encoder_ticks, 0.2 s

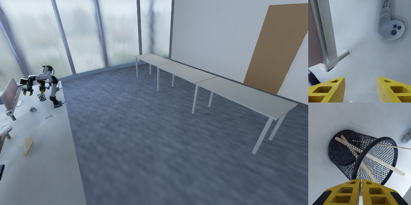R joints 65 74 44 -22 1 -89, 148 -5 112, 28 55 -78, 35 70 62, 1. L joints 10 67 77 -72 5 99, 260 344 250, 47 0 -88, -88 0 -47, 33. Camera -226 2663 1129, -47 -73 -51, -84 54 0
2785,2894,2552,1798,2064,1034,1,2159,2810,2928,1223,2100,3173,33

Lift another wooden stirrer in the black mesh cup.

2790,2874,2580,1768,2074,1039,0,2159,2810,2928,1223,2100,3173,33
